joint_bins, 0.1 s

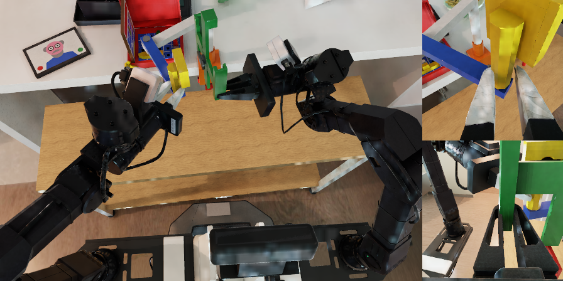R joints 29 118 -69 -73 72 25, 291 16 239, -23 97 11, 97 23 0, 12. L joints -35 86 -56 -13 3 -3, 316 105 224, 83 -51 -24, -52 -85 -1, 20. Camera 6 55 705, 38 -3 -93, -6 -100 0

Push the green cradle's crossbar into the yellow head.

130 129 127 130 126 126 0 128 128 128 128 128 128 0
